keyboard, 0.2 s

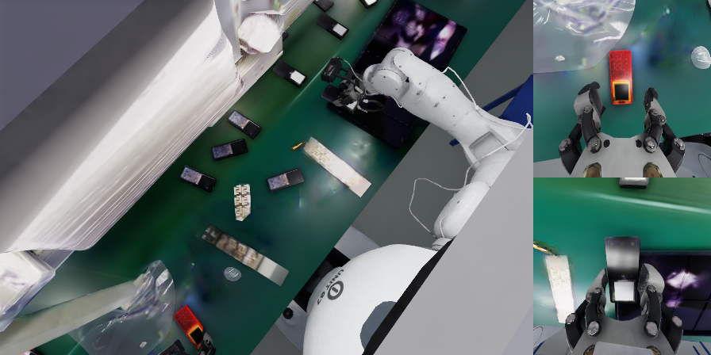R 250 875 459, -32 92 21, 53 0 85, 55. L -211 882 -301, -38 80 47, 78 1 62, 72. Camera 952, 0 98 20, 100 0 0

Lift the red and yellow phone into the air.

R> d13 f2 x19 L> d1 f5 s3 l1 x1
